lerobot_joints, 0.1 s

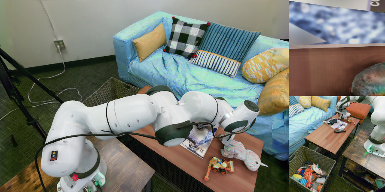R joints -43 70 12 -60 -10 132 -76, 621 -450 504, 0 0 -100, 100 -1 0, 42. Camera -38 -350 1382, 53 43 -73, 63 -78 0
{"j1.pos": -42.7, "j2.pos": 69.7, "j3.pos": 11.6, "j4.pos": -60.4, "j5.pos": -10.5, "j6.pos": 131.8, "j7.pos": -75.9, "grip.pos": 48}

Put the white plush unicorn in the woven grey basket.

{"j1.pos": -42.8, "j2.pos": 69.2, "j3.pos": 11.6, "j4.pos": -61.1, "j5.pos": -10.5, "j6.pos": 131.9, "j7.pos": -75.9, "grip.pos": 0}
